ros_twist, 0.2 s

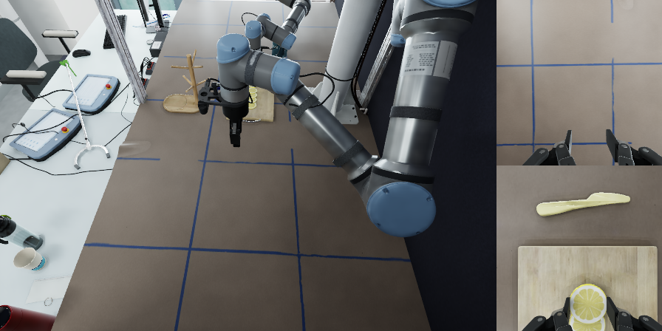R 400 -113 44, 0 0 -100, -100 3 0, 56. L 436 547 344, 0 0 -100, -2 -100 0, 56. Camera 379 1117 999, 2 -58 -82, -100 -4 0

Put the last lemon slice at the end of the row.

right_twist: {linear: {x: 0.002, y: 0.001, z: -0.012}, angular: {x: 0.00, y: 0.00, z: 0.00}}
right_gripper: {position: 0.016}
left_twist: {linear: {x: 0.000, y: 0.000, z: 0.000}, angular: {x: 0.00, y: 0.00, z: 0.00}}
left_gripper: {position: 0.056}
